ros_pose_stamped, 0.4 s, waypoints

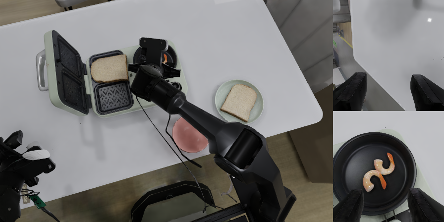R 497 -71 147, 60 -24 -76, -38 -93 -1, 48. L 326 338 196, 77 11 -63, -63 -6 -77, 49. Camera 146 -15 763, 30 -7 -95, -25 -97 -1
right_pose: {position: {x: 0.4967, y: -0.0712, z: 0.1468}, orientation: {x: 0.921, y: -0.182, z: 0.338, w: 0.063}}
right_gripper: {position: 0.0481}
left_pose: {position: {x: 0.3261, y: 0.3376, z: 0.1956}, orientation: {x: -0.673, y: 0.602, z: -0.277, w: 0.327}}
left_gripper: {position: 0.0485}

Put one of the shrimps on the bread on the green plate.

right_pose: {position: {x: 0.5649, y: -0.0963, z: 0.0798}, orientation: {x: 0.918, y: -0.191, z: 0.340, w: 0.069}}
right_gripper: {position: 0.0489}
left_pose: {position: {x: 0.3261, y: 0.3374, z: 0.1957}, orientation: {x: -0.673, y: 0.603, z: -0.277, w: 0.327}}
left_gripper: {position: 0.0492}
